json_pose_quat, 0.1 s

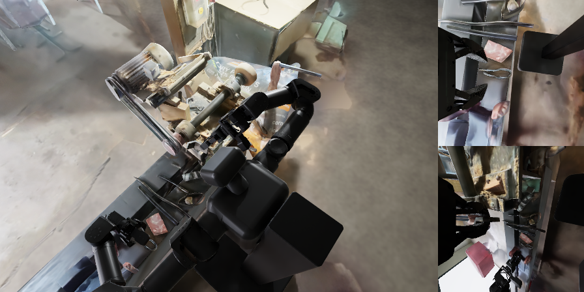R 296 -111 382, 44 45 -78, -24 89 38, 13. L 305 361 118, -8 -2 -100, -14 99 -1, 61. Camera -164 311 1467, 32 -38 -87, -76 -65 0
{"right": {"position": [0.296, -0.111, 0.382], "rotation": [0.250, -0.067, 0.940, 0.221], "gripper": 0.013}, "left": {"position": [0.305, 0.361, 0.118], "rotation": [0.042, 0.070, -0.997, 0.007], "gripper": 0.061}}

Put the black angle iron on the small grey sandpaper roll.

{"right": {"position": [0.258, -0.047, 0.317], "rotation": [0.138, -0.074, 0.954, 0.257], "gripper": 0.000}, "left": {"position": [0.305, 0.361, 0.117], "rotation": [0.043, 0.070, -0.997, 0.007], "gripper": 0.062}}
